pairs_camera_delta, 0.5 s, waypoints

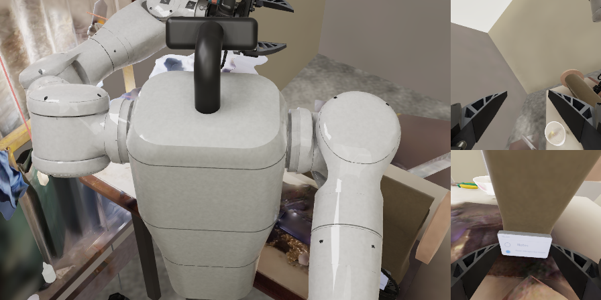R 311 277 1210, 48 -10 87, 85 33 -42, 83. L 125 -259 1171, 96 18 -20, -22 95 -20, 89. Camera 1093, 0 -69 -72

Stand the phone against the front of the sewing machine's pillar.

R: position x=+2 y=-1 z=+3 rotation rx=+0.2 ry=+0.2 rz=-0.1 grip=-15 | L: position x=+0 y=+0 z=+0 grip=+1
